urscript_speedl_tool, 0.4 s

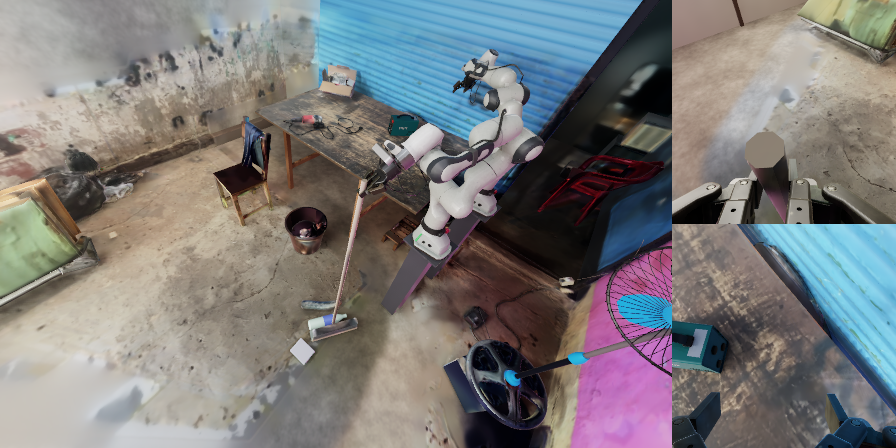R 1008 689 2016, -9 88 47, 98 -1 21, 88. L 150 636 720, -70 65 -29, -29 11 95, 23. Camera 1109, 6 75 65, 100 -8 0

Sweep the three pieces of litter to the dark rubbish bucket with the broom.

speedl(in_tool([0.000, 0.000, 0.000, 0.00, 0.00, 0.00]), a=5) # right
rq_move(0) # right
speedl(in_tool([0.001, 0.285, -0.030, -0.11, 0.02, 0.10]), a=5) # left
rq_move(255) # left
